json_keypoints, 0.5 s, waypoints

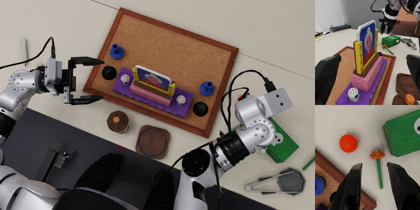R 373 -221 105, 28 -26 -92, -71 -71 -1, 31. L 291 160 196, 42 -91 0, -91 -42 1, 80. Camera 147 -46 849, 21 8 -97, 37 -93 0
{"right": {"points": [339.5, -189.6, 216.2, 390.8, -203.3, 105.6, 354.8, -239.2, 105.1]}, "left": {"points": [240.1, 269.2, 196.8, 245.2, 139.2, 196.9, 336.3, 181.6, 195.7]}}

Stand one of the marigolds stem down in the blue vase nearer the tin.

{"right": {"points": [340.3, -177.1, 178.1, 360.7, -182.8, 57.1, 329.1, -223.6, 65.0]}, "left": {"points": [240.0, 269.0, 196.9, 244.7, 138.7, 197.0, 336.9, 181.8, 195.8]}}
